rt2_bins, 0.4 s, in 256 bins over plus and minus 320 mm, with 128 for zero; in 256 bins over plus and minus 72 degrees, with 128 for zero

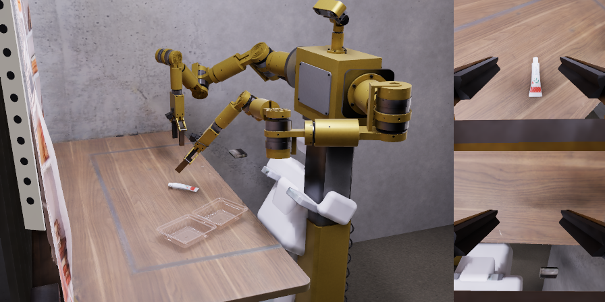R 428 -462 90, 0 0 -100, 2 -100 0, 91. L 504 -138 115, 49 -44 -75, -57 -82 10, 91. Camera 981 1677 856, -32 -88 -34, -94 34 0

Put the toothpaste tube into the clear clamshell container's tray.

0 128 128 128 128 128 128 0 125 120 124 130 127 127 0
